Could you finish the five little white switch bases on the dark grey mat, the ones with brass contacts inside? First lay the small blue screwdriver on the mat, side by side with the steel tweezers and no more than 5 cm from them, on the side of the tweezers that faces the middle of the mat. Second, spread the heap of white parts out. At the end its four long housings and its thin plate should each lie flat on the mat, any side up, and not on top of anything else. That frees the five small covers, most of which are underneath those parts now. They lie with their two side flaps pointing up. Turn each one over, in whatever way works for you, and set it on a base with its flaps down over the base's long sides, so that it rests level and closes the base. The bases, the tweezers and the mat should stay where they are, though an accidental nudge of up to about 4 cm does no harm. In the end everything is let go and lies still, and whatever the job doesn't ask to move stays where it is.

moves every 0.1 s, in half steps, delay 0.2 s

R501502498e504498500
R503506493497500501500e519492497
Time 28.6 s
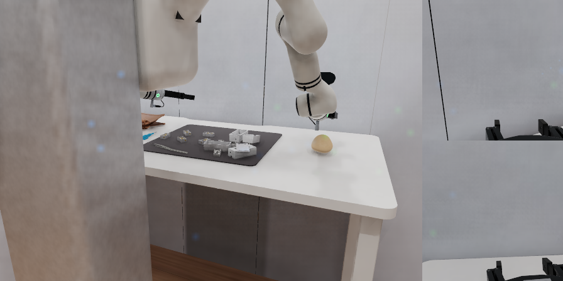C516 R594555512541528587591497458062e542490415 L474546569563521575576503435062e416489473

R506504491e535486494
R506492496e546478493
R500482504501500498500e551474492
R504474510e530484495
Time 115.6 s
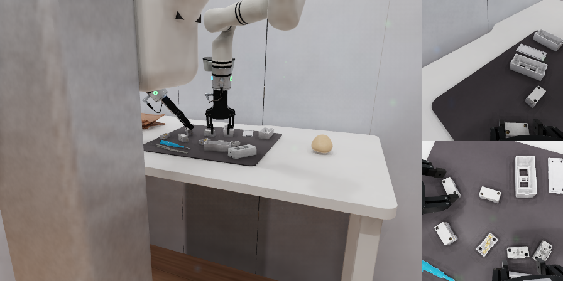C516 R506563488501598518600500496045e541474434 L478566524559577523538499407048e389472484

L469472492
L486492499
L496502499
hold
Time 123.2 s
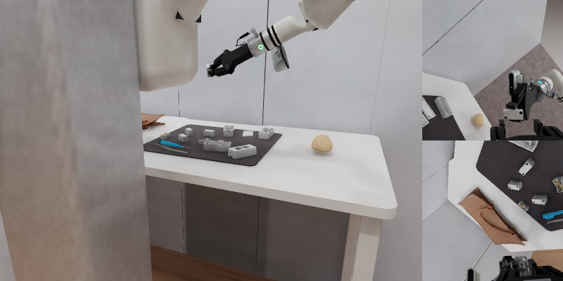C516 R497516495416545530503560420020e560475416 L484514495599510496505423437049e374484459

R491488501497502512490 L507490499494500493500
R494488500497502512490 L508492497494500493500
R494492500499500508490 L507494499496500494500
R494496498 L504496500
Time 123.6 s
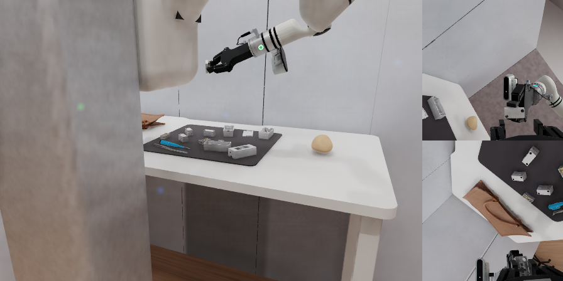C516 R496513496413537531496559420020e559476417 L485513494600505496501419441049e376485458

R497500501
hold
hold
hold
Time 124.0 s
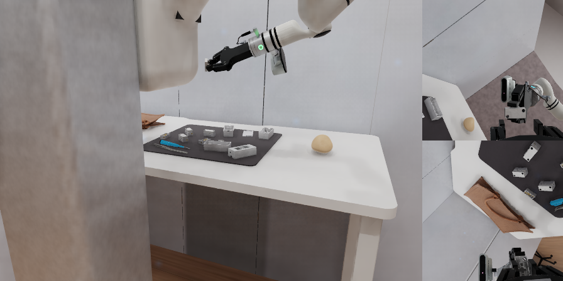C516 R496513496412536531496559419020e558476417 L485513494600504496500419441049e377486458

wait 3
L522496504501498498500
L544492509
L544494503
L534500496
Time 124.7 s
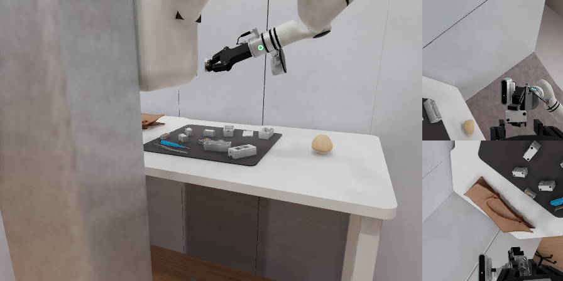C516 R495513496412536531496559419020e558476417 L488512495600503497500419441049e378487459

L519504495
L512502496
L507502499500498500480
L503502497500498500480
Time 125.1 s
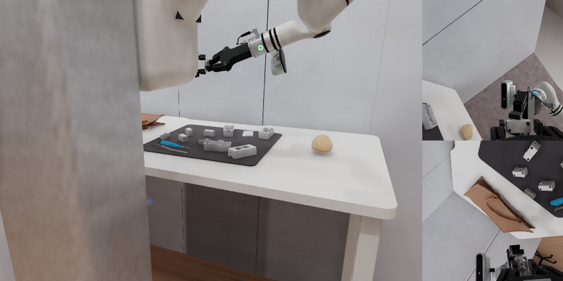C516 R495513496412536531496559419020e558476417 L494511495600502497500419441049e381488460

L501504496498500499487
L500502496497502501493
R500500500500500500514 L499502497499502502494
R500498500500500500512 L499502497500500500494
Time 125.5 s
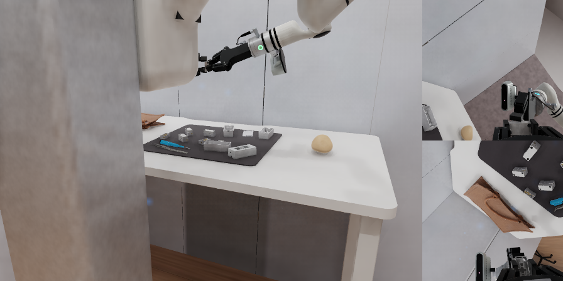C516 R495513495412536531496559419020e558476417 L495511495600502498500419441036e381489459

R520492493500500500508 L479502498
R540484486 L457502500500500500504
R536516486506496485500 L459516512492488510490
R518548488514490471500 L472530517484476517490e451480465
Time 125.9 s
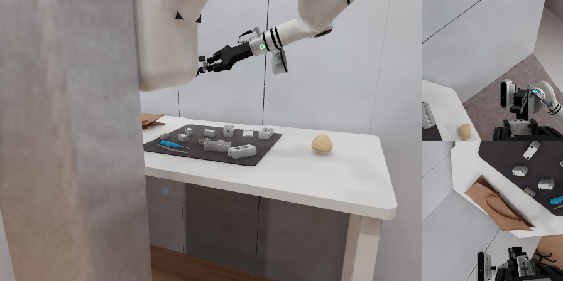C516 R497511495411535530496559419031e559476417 L492511494600502497499419441036e380488458

R507560488515488467520 L478536511484472519504
R509558488515488467520 L478536513482472519500
R509560488515488467512 L480536513484472519500
R509560488517488468500 L480536513484472519500
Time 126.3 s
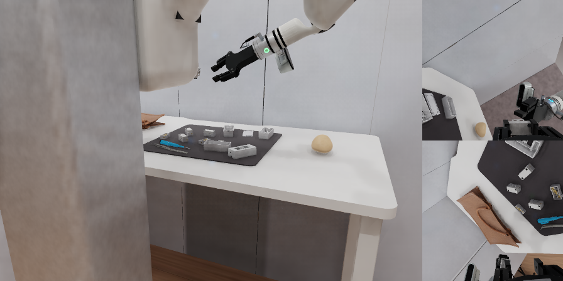C516 R501522492419551528516566427049e561475415 L486518497598515514520414454036e371484452

R509560488517488468500 L478534511484474519500
R509558488515488467500 L478536511484474519500
R506558490517486468500 L480536513484472519500
R506558490516486470500 L480534513484472519500
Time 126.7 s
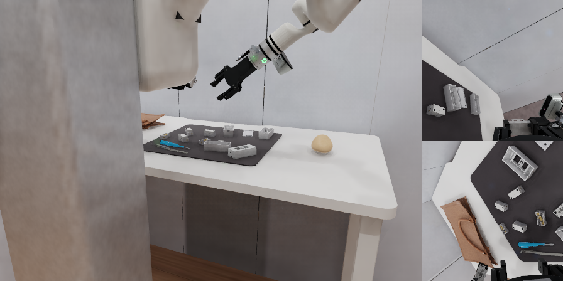C516 R502533490429564528536568436050e561476412 L483524500591529528537413469036e366481449

R504558489514488469500 L482530512484474519500
R504556491517488468500 L484530513484474519500
R503548493519488469500 L484530513484474519500
R503542493516488470500 L485530511484476519500e526514527
